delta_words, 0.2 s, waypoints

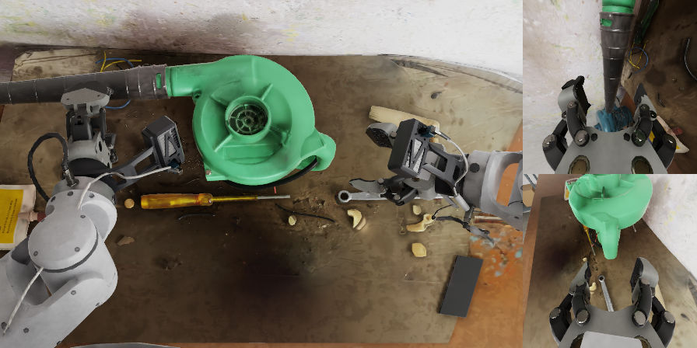R 144 895 260, -87 39 29, 32 2 95, 73. L -222 840 309, -5 46 89, 11 89 -45, 80. Camera 1014, 0 97 26, 100 0 0

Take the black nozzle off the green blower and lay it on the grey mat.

R down 3 away 4 tipaway 1 ccw 4 tipright 1 close 1 L down 2 tipaway 1 cw 2 tipleft 4 close 1
